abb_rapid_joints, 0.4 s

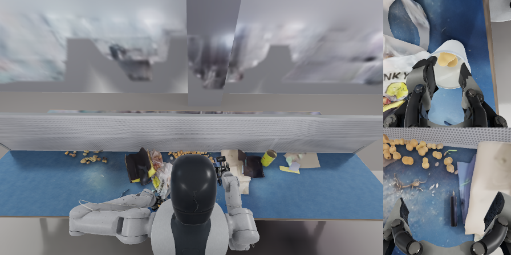R joints -90 -80 92 -127 -76 -3 63, 453 -231 205, 81 14 -57, 16 -99 -2, 121. L joints 60 -10 -19 -135 81 -35 -37, 187 234 79, 10 -22 -97, -93 34 -17, 32. Camera -107 -5 1295, 67 0 -75, 1 -100 0
T_ROB_R: MoveAbsJ [-89.6,-79.8,91.6,-127.3,-76.5,-2.6,63.4], vmax, fine, tool0;
T_ROB_R: g_MoveTo 120.6;
T_ROB_L: MoveAbsJ [59.7,-9.5,-19.2,-135.3,80.6,-35.1,-37.4], vmax, fine, tool0;
T_ROB_L: g_MoveTo 31.8;

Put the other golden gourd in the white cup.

T_ROB_L: MoveAbsJ [59.1,-8.0,-19.9,-137.1,78.9,-35.6,-37.9], vmax, fine, tool0;
T_ROB_L: g_MoveTo 31.3;
